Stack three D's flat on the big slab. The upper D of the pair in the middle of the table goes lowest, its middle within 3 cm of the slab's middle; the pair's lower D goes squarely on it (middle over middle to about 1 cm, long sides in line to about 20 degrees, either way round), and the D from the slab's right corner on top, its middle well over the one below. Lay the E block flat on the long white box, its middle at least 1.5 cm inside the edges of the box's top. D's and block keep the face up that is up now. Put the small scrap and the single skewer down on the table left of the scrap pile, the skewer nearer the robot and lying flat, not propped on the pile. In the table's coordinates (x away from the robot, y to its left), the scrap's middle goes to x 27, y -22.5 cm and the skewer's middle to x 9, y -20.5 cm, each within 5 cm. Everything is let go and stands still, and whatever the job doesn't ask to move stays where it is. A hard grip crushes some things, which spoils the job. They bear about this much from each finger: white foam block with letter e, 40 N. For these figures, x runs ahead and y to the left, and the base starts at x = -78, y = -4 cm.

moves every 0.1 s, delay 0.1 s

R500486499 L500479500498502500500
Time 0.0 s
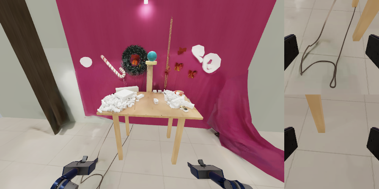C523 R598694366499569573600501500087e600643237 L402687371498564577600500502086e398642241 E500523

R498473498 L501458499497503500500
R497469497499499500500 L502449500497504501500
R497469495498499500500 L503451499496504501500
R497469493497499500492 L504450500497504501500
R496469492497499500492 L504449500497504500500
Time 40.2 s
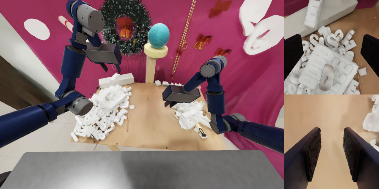C549 R529628331479597515598521503026e584607294 L456588371506593537599501484074e429574309 E500549

R418516469499501492500e437486493
R426510469504500491500e441483490
R435505472508500491500e446481488
R444500477511500492500e452480486
R454496482513500494500e460481486
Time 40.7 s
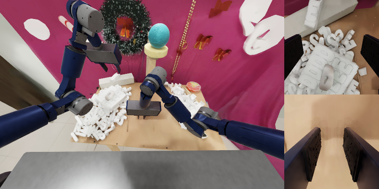C549 R495634317494597521600506501026e557601290 L456588371506593537599501484074e429574309 E500549

R464493486513500496500e469483488
R475493491511500497500e478487490
R486495496507500499500e487492494
R494497499e495497498
hold
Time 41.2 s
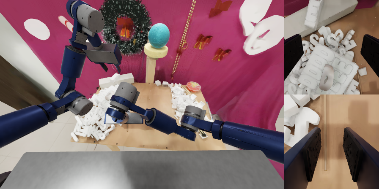C549 R480632312499592538600501501026e544594284 L456588371506593537599501484074e429574309 E500549

hold
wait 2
R499500499497500500500
R498501497494500499500
R497501497494500499500
R496501497494499500500
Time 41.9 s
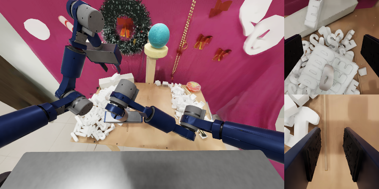C549 R480632311500594533600500500026e543593284 L456588371506593537599501484074e429574309 E500549

R497501497494499500500
R498501497494500500494
R497501497493500500494
R497502497493500500500
R497502497493500500500
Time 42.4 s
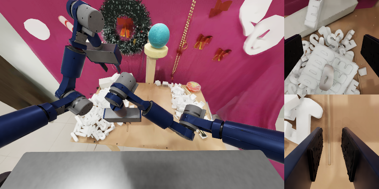C549 R479633310500597523600500501022e541591284 L456588371506593537599501484074e429574308 E500549

R499501498495499500500
R499501499
R500503500498500500500
R500503500497500500500
R500503500497500500500
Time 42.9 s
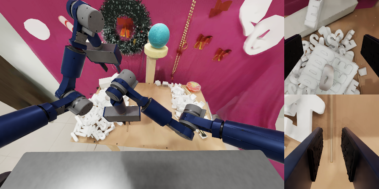C549 R478634309500599516600500502021e540590284 L456588371506593537599501484074e429574308 E500549

R500503499
R500504499
R500504500
R500503500
R500503500
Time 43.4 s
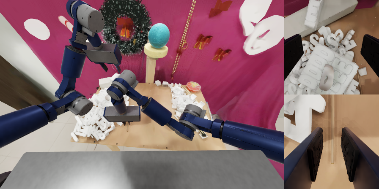C549 R478635309499599514600500502021e540590284 L456588371506593537599501484074e429574308 E500549

R500503500
R500504500
R500504500
R500503499
R500502500
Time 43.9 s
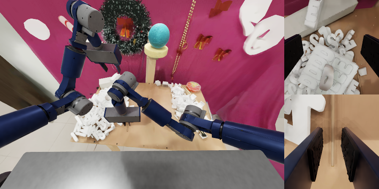C549 R478637309499599514600500503021e541591284 L456588371506593537599501484074e429574308 E500549

R500503500
R500503500
R500503500
R499503500
R500503500
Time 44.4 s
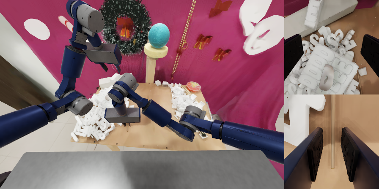C549 R478639309499599514600500503021e541592284 L456588371506593537599501484074e429574309 E500549

R500500500
R500500500
R501500500
R501499500
R500498500
R500499500
R500500500500500500480
R500500500500500500480
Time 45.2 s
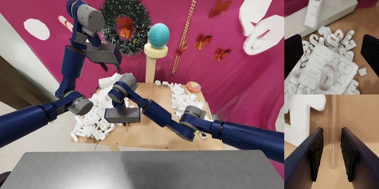C549 R477639309499599514600501503012e541592284 L456588371506593537599501484074e429574308 E500549

R500499500
hold
R500490500
R500480500
R513468491507500503498
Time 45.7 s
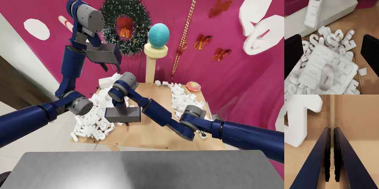C549 R478635310500599514600500502003e542592285 L456588371506593537599501484074e429574308 E500549

R524459482513501507498
R532464475514501508498
R536469473513500507498
R522484484508500504498
R506497496
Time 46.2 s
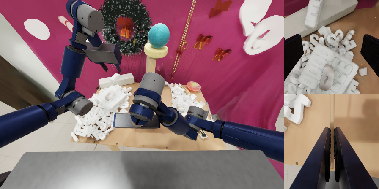C549 R491618299489593534599511502003e547596286 L456588372506593537599501484074e429574309 E500549

hold
hold
hold
R501500500e502500502
R505504501500499500498e508500506
R510508503500498500498e517501512
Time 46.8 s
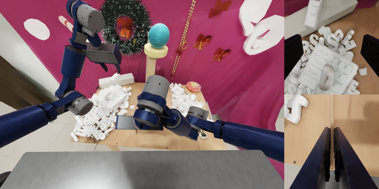C549 R492619299488593535599511502003e549597287 L456588371506593537599501484074e429574309 E500549

R515512504499497500498e525500517
R521515503499497499498e532498521
R528517501498498499498e538496523
R534517499496498498498e542493523
R540517496495498497498e545490522
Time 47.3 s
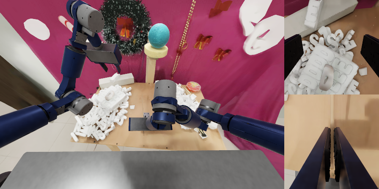C549 R505627299488594531599511506003e566595297 L456588371506593537599501484074e429574309 E500549

R544516493494500496498e547487520
R547514490493501495498e546484517
R547511488492501495498e544483514
R544508487493502496498e540484510
R538506487494503496498e533486507
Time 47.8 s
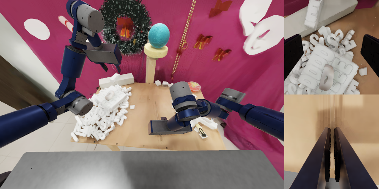C549 R525633295494598520600505505003e586590305 L456588371506593537599501484074e429574309 E500549

R529503490495503496498e524488504
R518501494496502498498e514493502
R507500497e506497501
R502500499
hold
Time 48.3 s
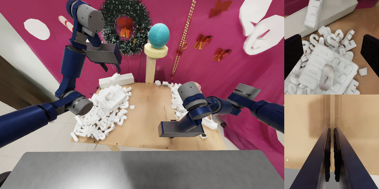C549 R536635291499599513600501501003e596586307 L456588371506593537599501484074e429574309 E500549

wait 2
R501503500
R501506500501499499498
R500507500
R500507500
R500505499
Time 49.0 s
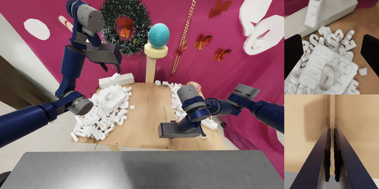C549 R536637291499599514600500502003e596586307 L456588371506593537599501484074e429574309 E500549

R500503499
R500501500500500500515
R500501500500500500515
R500501500500500500507
hold
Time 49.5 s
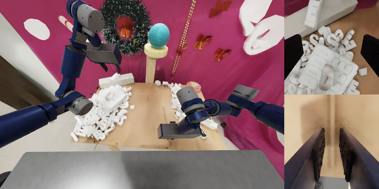C549 R536638291499599514600500502017e596587307 L456588371506593537599501484074e429574309 E500549

R500491500
R501482500
R500469516501493502538
R499460532503486503538
R500462543504485504515
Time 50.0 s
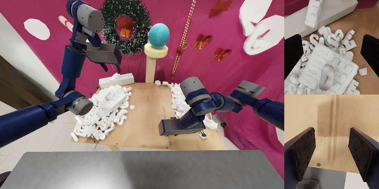C549 R536629295497599515599502510047e598581308 L456588371506593537599501484074e429574309 E500549

R499468547504485504500
R500470548504485504500
R500469548504485504500
R501482528502492502500
R501495507
